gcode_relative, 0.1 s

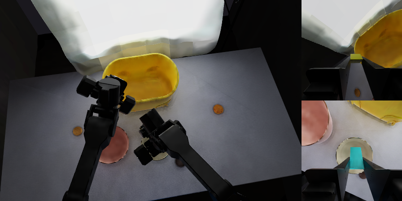R 377 -31 96, 22 12 -97, 50 -87 1, 26. L 565 125 233, 84 8 -54, -28 -78 -56, 24. Camera 149 20 996, 41 -5 -91, -12 -99 0

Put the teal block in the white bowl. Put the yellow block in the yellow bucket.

T1 G91 G1 X-0.7 Y-0.5 Z-12.3 A0.0 B0.0 C0.0 S21.0
T2 G91 G1 X15.9 Y-2.2 Z-1.2 A-0.5 B-1.2 C0.3 S19.4
